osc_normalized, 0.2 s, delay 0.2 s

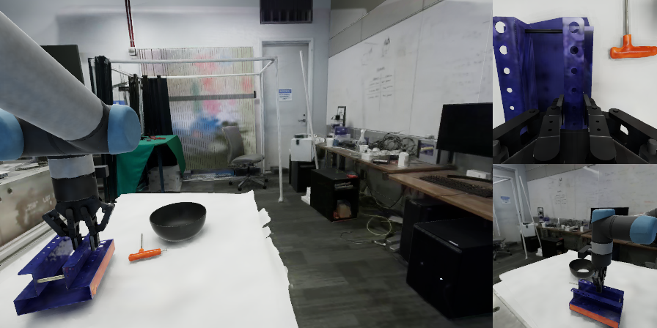R 572 170 99, -1 0 -100, 33 -94 -1, 20. Camera 110 -224 367, 97 7 -21, 6 -100 -4

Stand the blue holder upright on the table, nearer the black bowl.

[-0.014, -0.318, 0.011, 0.000, 0.000, 0.000, 1.00]
